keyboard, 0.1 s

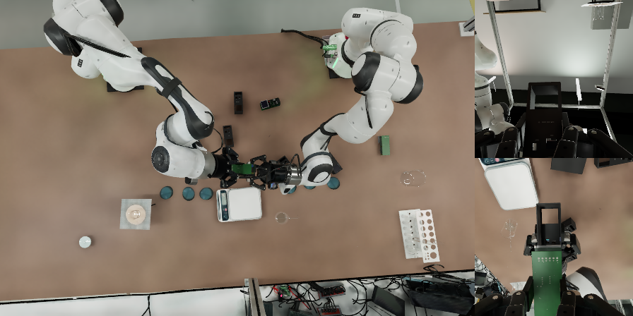R 14 1145 86, 61 79 -2, 3 0 100, 35. L 25 1257 85, -96 -29 3, -3 -1 -100, 41. Camera 1525, 0 99 11, 100 0 0

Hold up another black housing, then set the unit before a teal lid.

R> x35 L> x40
